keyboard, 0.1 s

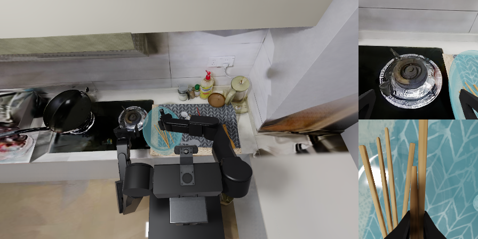R -110 1233 620, -6 99 15, 93 0 37, 14. L -340 1099 562, -4 37 93, 100 -3 5, 99. Camera 1298, -1 88 48, 100 2 0

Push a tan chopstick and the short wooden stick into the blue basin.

R> z12 L> x1
